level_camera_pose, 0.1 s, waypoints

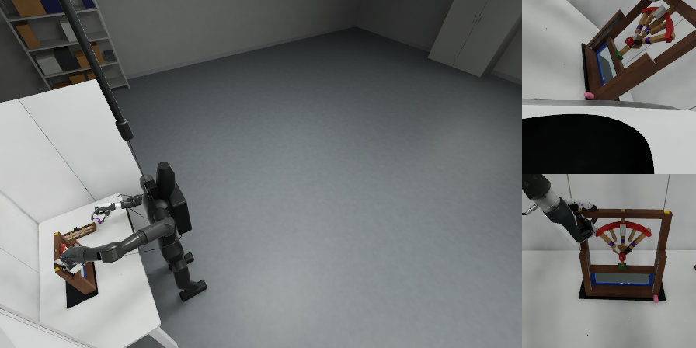R -1160 1528 1023, -2 26 -96, -67 -72 -18, 44, tips -61 120 175, -55 187 167, -41 122 106, -58 127 97, -85 124 93. L -1121 1352 633, -96 3 26, 2 100 -5, 17, tips -6 134 183, -6 171 179, 5 124 115, 24 130 113, 45 130 116. Camera 1692, 0 72 70, 100 0 0
R210882506498526404433428482044t500500500i500500500m500500500r500500500l500500500 L220838408404503526502600495017t500500500i500500500m500500500r500500500l500500500

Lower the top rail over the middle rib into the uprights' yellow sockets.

R210882506498526403433428482049t500501500i500499500 L220839408404503526501600494000t500499500
